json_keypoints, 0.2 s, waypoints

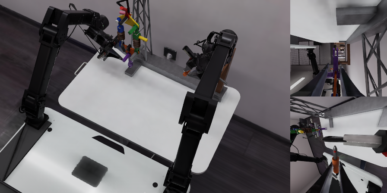R 337 -171 307, 3 59 -81, -6 -81 -59, 14. L 422 154 136, -4 -91 -42, 100 -6 3, 29. Camera -399 -397 1233, 51 27 -82, 48 -88 0
{"right": {"points": [333.9, -241.1, 404.5, 338.4, -157.1, 317.3, 336.5, -184.2, 297.5]}, "left": {"points": [427.1, 262.6, 185.9, 446.1, 152.2, 136.4, 397.6, 155.2, 135.2]}}

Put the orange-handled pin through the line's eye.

{"right": {"points": [334.6, -240.6, 406.3, 338.6, -160.4, 316.5, 337.6, -176.3, 304.5]}, "left": {"points": [427.2, 262.6, 185.7, 446.7, 152.2, 136.3, 397.1, 155.2, 135.0]}}
